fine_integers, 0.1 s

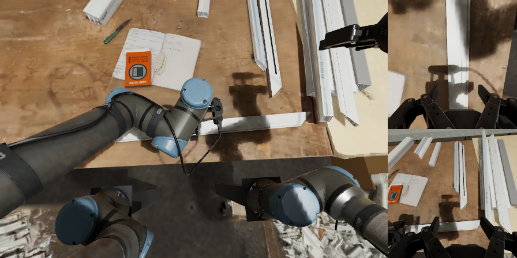R 370 -373 395, 50 0 -87, -3 -100 -1, 87. L 303 -27 52, 7 0 -100, -100 -4 -7, 88. Camera 82 0 728, 28 -5 -96, -6 -100 3
37026,-37276,39510,-30315,430,-8096,8702,30323,-2679,5248,-22376,21406,-792,8759

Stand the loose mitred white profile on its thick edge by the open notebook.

37026,-37277,39513,-30315,430,-8097,8703,30282,-2897,4458,-22368,21426,-785,8760
